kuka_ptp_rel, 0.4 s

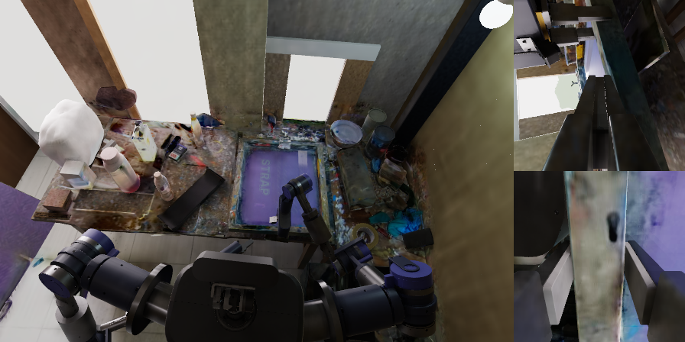R joints 130 -91 -109 -85 19 125 -51, 363 -126 83, -9 -1 -100, 100 4 -9, 30. L joints 111 94 -39 -102 69 29 35, 272 6 135, 72 -62 -31, -23 20 -95, 0. Camera -150 -40 1371, 53 4 -85, 10 -100 2

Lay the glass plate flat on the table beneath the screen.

R: PTP_REL {A1 -2.57, A2 0.63, A3 -1.60, A4 -0.72, A5 -1.15, A6 -3.84, A7 0.21}
R: GRIP(9.7)
